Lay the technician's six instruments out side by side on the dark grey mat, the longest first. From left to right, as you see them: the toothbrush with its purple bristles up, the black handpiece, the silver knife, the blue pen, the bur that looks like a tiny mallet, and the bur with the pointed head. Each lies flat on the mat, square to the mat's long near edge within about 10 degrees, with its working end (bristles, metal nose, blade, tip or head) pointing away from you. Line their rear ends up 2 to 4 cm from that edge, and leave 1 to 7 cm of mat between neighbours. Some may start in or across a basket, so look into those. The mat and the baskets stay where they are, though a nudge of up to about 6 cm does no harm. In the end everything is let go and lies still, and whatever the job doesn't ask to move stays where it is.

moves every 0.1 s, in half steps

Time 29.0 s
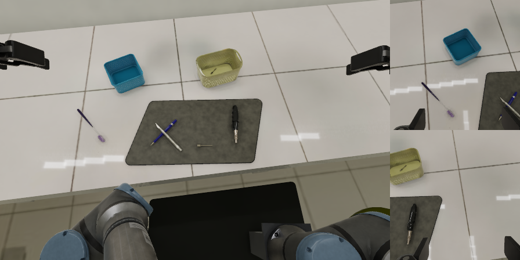C565 R590586322501588547600500499087 L410582326501587550600500498088

L513516498498498501460
L527532496497494499460
L556568492494488501460
L581598489491480500490
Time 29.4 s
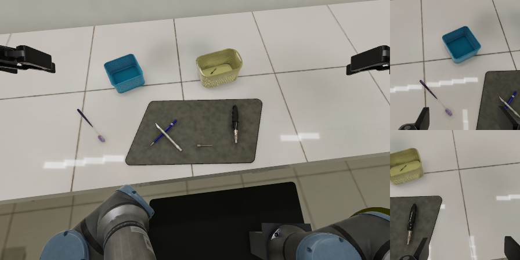C565 R590586322501588547600500499087 L413586326500587549600500500072

L607630485486472498460
L624650481481464498464
L637664479479458497479
L642672476476452496481
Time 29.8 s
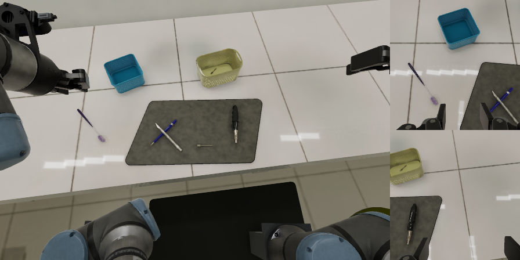C565 R590586322501588547600500499087 L427603324495591541599499514039

L645678477475448495485
L647678477473446495494
L649680476474446493500
L649680476473444491500
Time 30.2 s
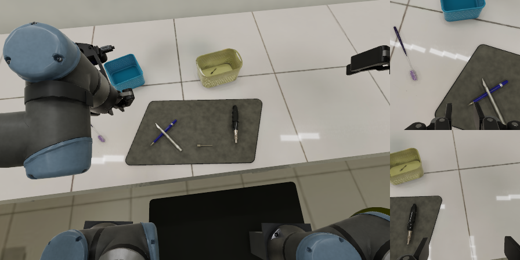C565 R590586322501588547600500499087 L445625321490595529594499535029

L649680473475446490500
L649680473474446488500
L648682474476450487500
L646684475478452486500
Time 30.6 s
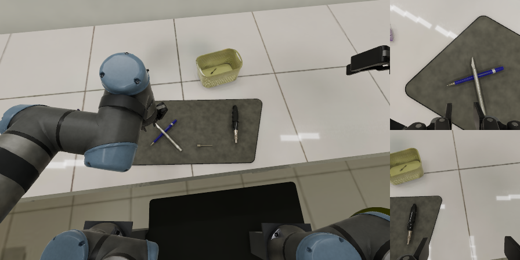C565 R590586322501588547600500499087 L463646319490598516583499555029

L633682476482458487500
L620682481485464487500
L587658486489474492500
L558634491493484495500
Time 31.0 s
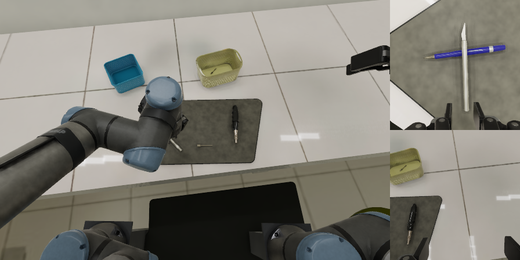C565 R590586322501588547600500499087 L477667317493599509574500567029

L533594495496490497500
L518558496
L510532497
L505516497
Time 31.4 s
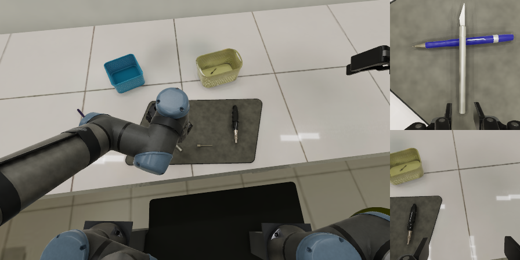C565 R590586322501588547600500499087 L480676316493599507572500570029

L504508498
L502504499
hold
hold
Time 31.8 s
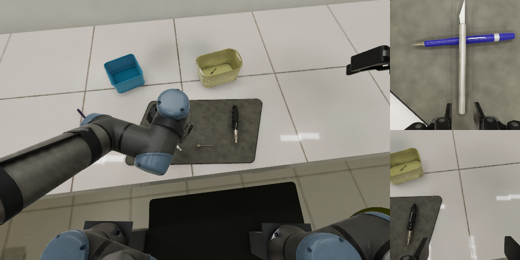C565 R590586322501588547600500499087 L480677316493600507571500570029

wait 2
L486504516
L472510529
L455524549501502502500
L442536564
L449542559
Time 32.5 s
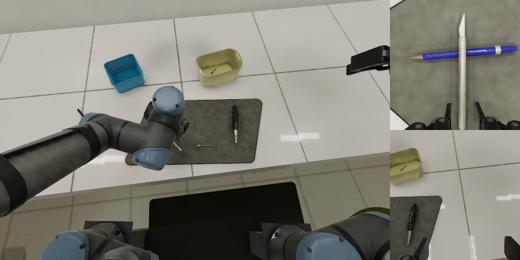C565 R590586322501588547600500499087 L476680321493599507572500570029

L459546547
L471538532
L482528518
L488518508
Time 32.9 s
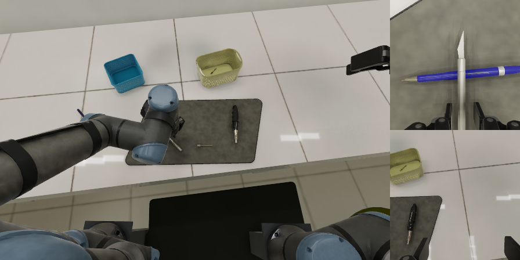C565 R590586322501588547600500499087 L472684325493599508572500569029

L493510504
L496506502
L496502502
hold
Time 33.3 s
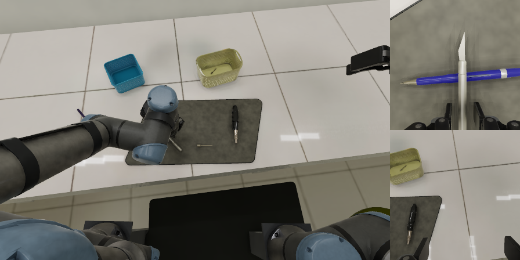C565 R590586322501588547600500499087 L472685326493599508572500569029

hold
hold
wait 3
L500500500500500500472
L500500500500500500472
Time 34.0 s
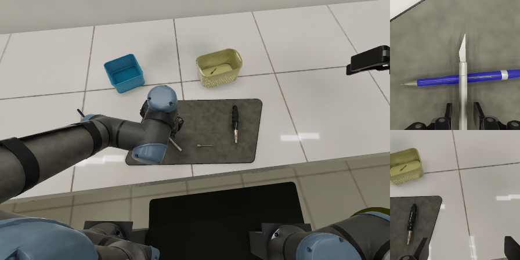C565 R590586322501588547600500499087 L472685326493599508572500569029

L499500503500500500472
hold
L499498503500500500480
L497498504500500500492
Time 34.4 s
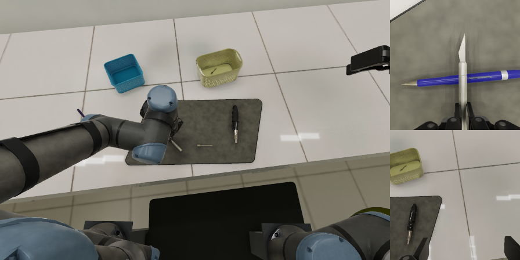C565 R590586322501588547600500499087 L471685326493599508572500569009

L499482503500500500492
L499464503500500500492
L499448503
L499436503
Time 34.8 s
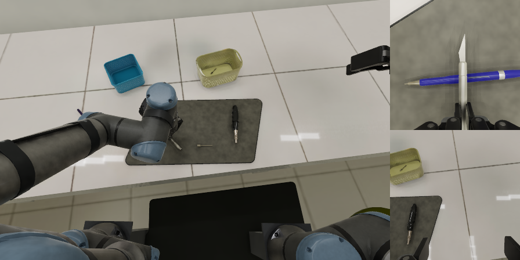C565 R590586322501588547600500499087 L471682326492599507572500569009

L501448502
L501462502
L501478502
L501488502
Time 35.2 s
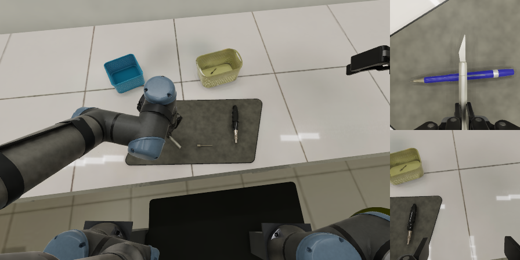C565 R590586322501588547600500499087 L471677326492599507572500569009

L501494502
hold
hold
hold
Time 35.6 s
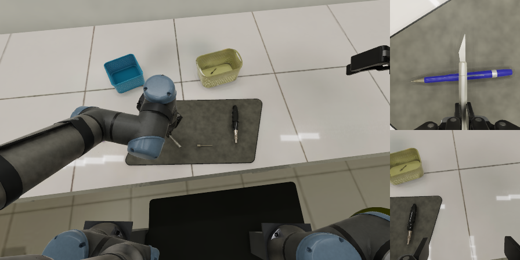C565 R590586322501588547600500499087 L471676326493599508572500569009

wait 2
L511500499500510500492
L521498498499520498492
L536498496496542496492
L551496495493562495492
L562500494488584495491
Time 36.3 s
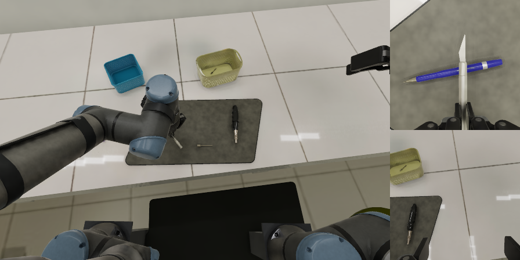C565 R590586322501588547600500499087 L475676326495600507582500558009

L570502492486600494492
L572514493485604496492
L573522490485604496491
L564542493487578497492
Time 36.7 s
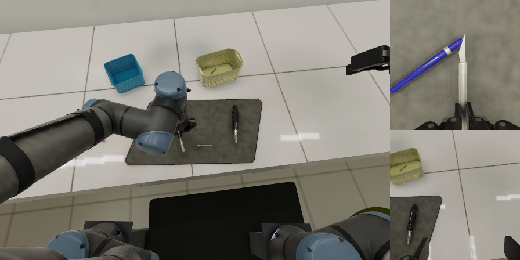C565 R590586322501588547600500499087 L484677325499600503598500520009

L553558494492554497491
L536560496495532498491
L523556497497516499491
L513544498498508501491
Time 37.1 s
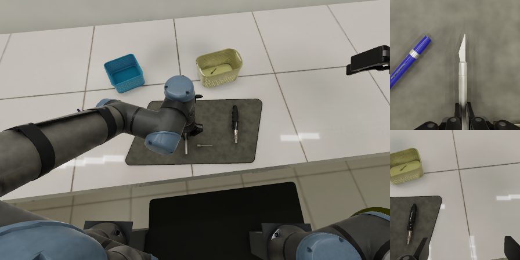C565 R590586322501588547600500499087 L489683325500600501600500502009

L506532495
L503522496
L501512497
L499508498
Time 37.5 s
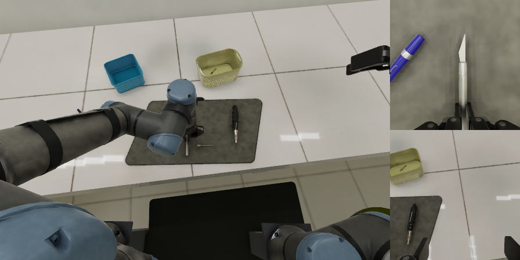C565 R590586322501588547600500499087 L489686325500600500600500501009

L499506498
L499504498
L499504498
hold
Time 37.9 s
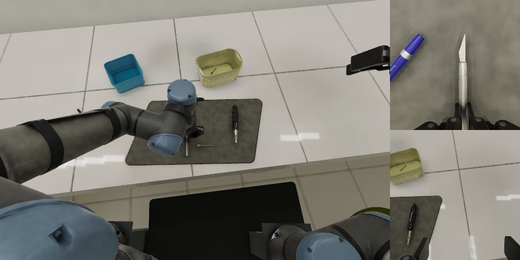C565 R590586322501588547600500499087 L489686325500600500600500501009

hold
hold
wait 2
L500498500499500498519
L500496500499500498519
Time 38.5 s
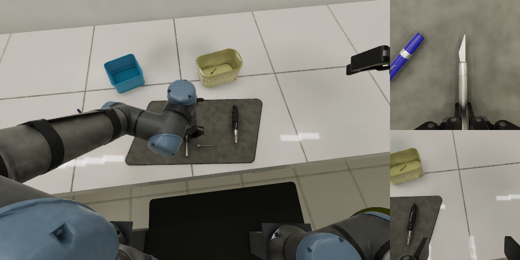C565 R590586322501588547600500499087 L489687325499600500600501501009

L500496500499500498519
L500496500500500500519
L500476500502500499517
L500458500
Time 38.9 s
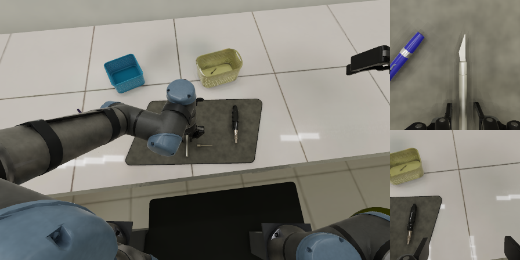C565 R590586322501588547600500499087 L489686325500600499600500501028

L513430498502484499500
L522406496500468500500
L538410490500436500500
L549418487500408500500
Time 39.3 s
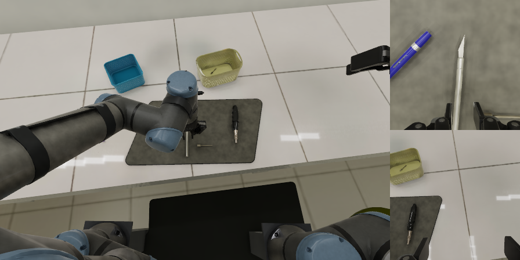C565 R590586322501588547600500499087 L491676324500600500599500514029

L558438482501386502500
L563456482501372502500
L566472481501364502500
L566484481501362502500
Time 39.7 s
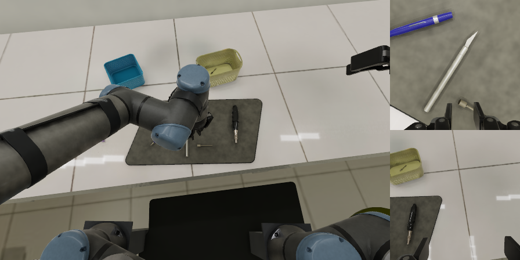C565 R590586322501588547600500499087 L498670322500600500580500561029

L569494482500360500500
L571504481500360500500
L573518480500366500500
L574530479500374500500
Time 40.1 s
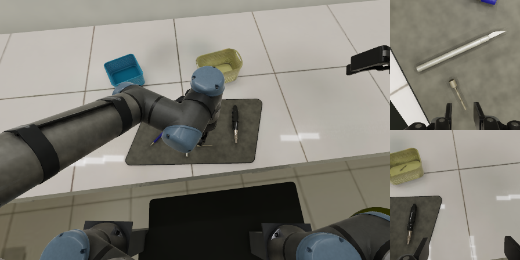C565 R590586322501588547600500499087 L507670320500600500533500594029

L561546483500406500500
L547560488500438500500
L531550491500466500500
L518538496500484500500
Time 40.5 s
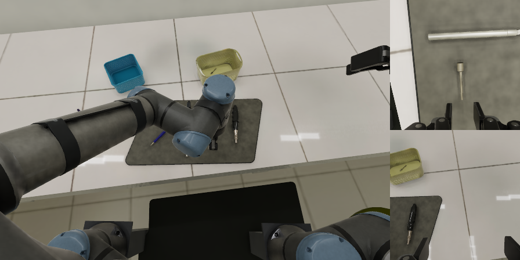C565 R590586322501588547600500499087 L513675318500600500502500600029

L509524496500492500500
L505514497
L504508498
L502506499
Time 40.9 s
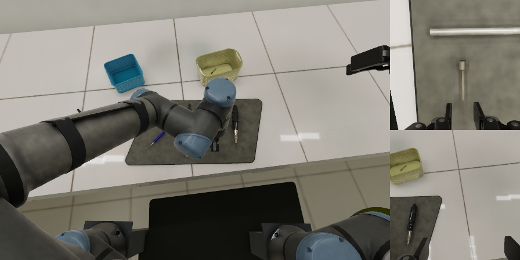C565 R590586322501588547600500499087 L513677318500600500500500600029

L501506497
hold
hold
hold
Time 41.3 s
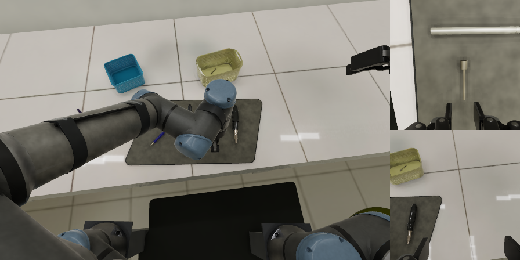C565 R590586322501588547600500499087 L514678318500600500500500600029

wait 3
L479502503
L460508504
L436524507500498500500
L421538508500496500500
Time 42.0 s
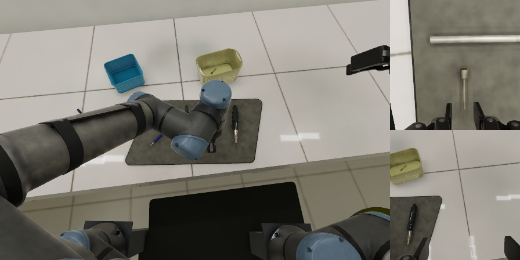C565 R590586322501588547600500499087 L510679318500600500500500600029

L432546507
L449550505
L470540503
L483532502
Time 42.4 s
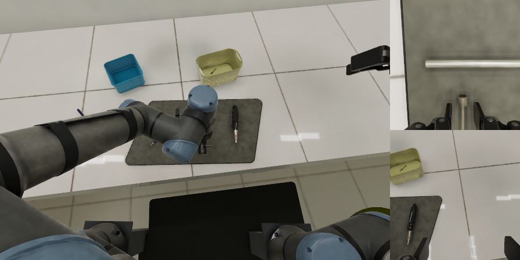C565 R590586322501588547600500499087 L503685318500600500498500600029

L492520502
L496512502
L498506501
hold
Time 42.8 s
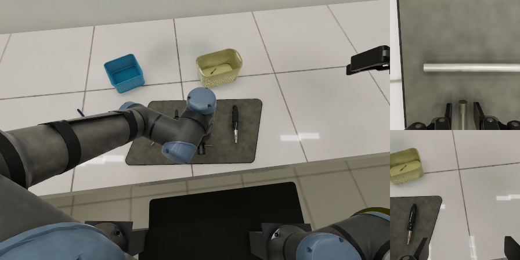C565 R590586322501588547600500499087 L502687318500600500498500600029

hold
hold
hold
L498500501500500500471
L498500501500500500471
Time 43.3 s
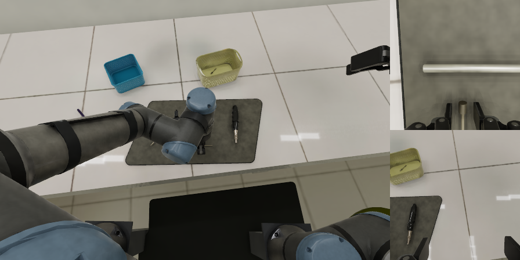C565 R590586322501588547600500499087 L502687319500600500498500600029

L498500501500500500471
L497500499
L497500499500500500480
L497498499500500500491
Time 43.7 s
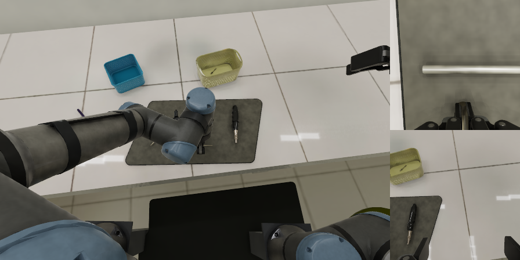C565 R590586322501588547600500499087 L502687319500600500498500600008

L497482499500500500492
L497464499500500500492
L498446501
L501434502
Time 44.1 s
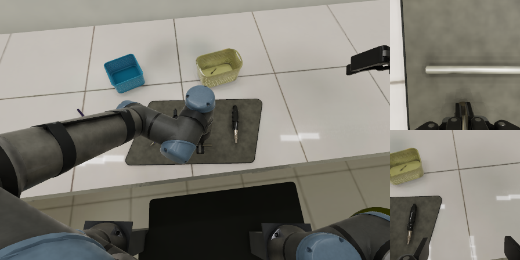C565 R590586322501588547600500499087 L501684318500600499498501600008

L501446502
L501462502
L501476502
L501486502
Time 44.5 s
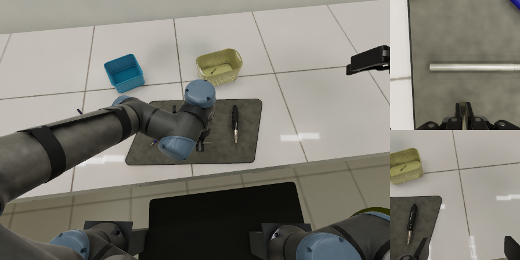C565 R590586322501588547600500499087 L501679318500600499498501600008

L501492502
L501494502
L501496502
hold
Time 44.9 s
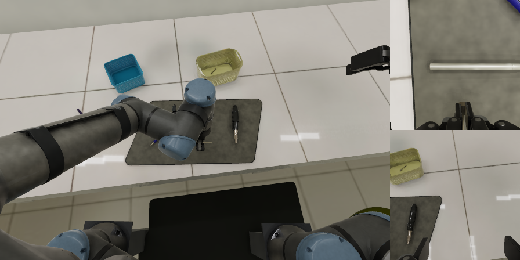C565 R590586322501588547600500499087 L501678318500600500498500600008

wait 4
L504500500500512500492
L509498500500524500492
L516496501500552500492
L523494502500578500492
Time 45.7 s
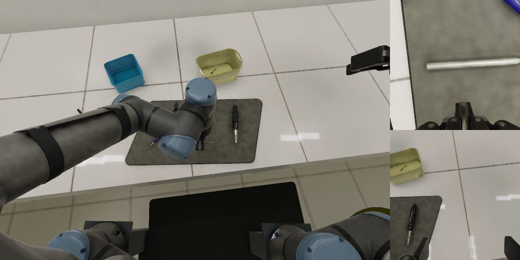C565 R590586322501588547600500499087 L502677319500600500508500600008

L526494503500602500492
L528494502500620500492
L530496501501632502492
L530498501501638502492
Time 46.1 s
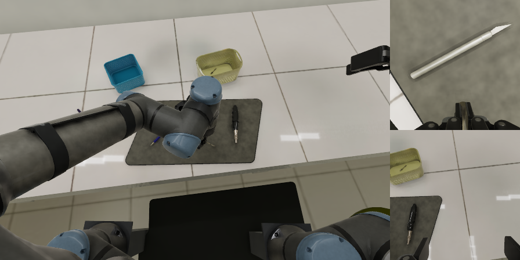C565 R590586322501588547600500499087 L506676319500600500552500585008

L530502501501642502492
L530504503500642500492
L530510503498638501492
L530514503498632501492
